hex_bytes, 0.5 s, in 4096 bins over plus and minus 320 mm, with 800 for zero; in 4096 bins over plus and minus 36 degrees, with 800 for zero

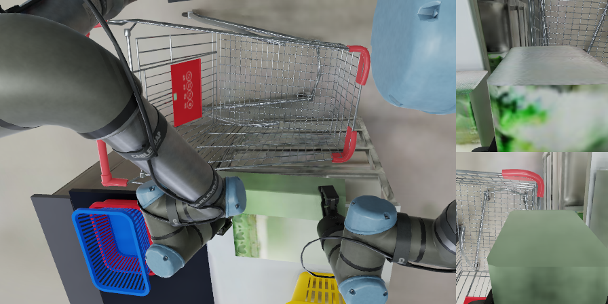R 65 770 -464, -19 98 -4, 8 -2 -100, 78. L -171 782 -482, 26 97 0, -7 2 100, 78. Camera 872, -21 89 -40, 97 23 0

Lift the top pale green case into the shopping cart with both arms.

8057CD8AC80980980B90F84783F8A08027E4829911
